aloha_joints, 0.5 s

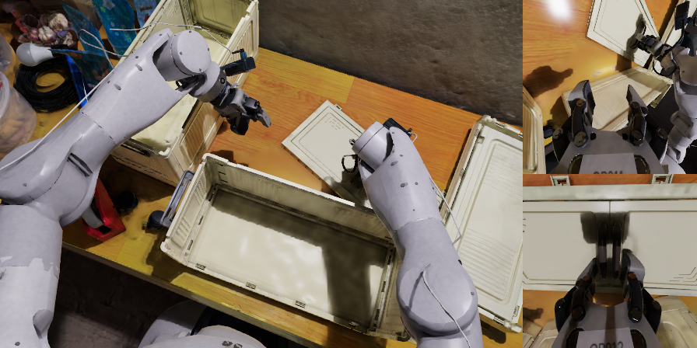R joints -13 -89 -30 -25 46 44 42, 610 -133 29, 25 -8 -96, -41 -91 -3, 41. L joints 24 -60 -25 -51 -21 14 -73, 560 156 188, 8 -61 -79, 9 -78 62, 58. Camera 182 6 938, 33 12 -93, 35 -94 0
[0.412, -1.046, -0.432, -0.896, -0.374, 0.244, -1.271, 0.46, -0.233, -1.555, -0.519, -0.445, 0.794, 0.769, 0.726, 0.32]

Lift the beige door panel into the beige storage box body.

[0.412, -1.046, -0.432, -0.896, -0.374, 0.244, -1.271, 0.46, -0.155, -1.437, -0.495, -0.685, 0.794, 0.714, 0.683, 0.00]
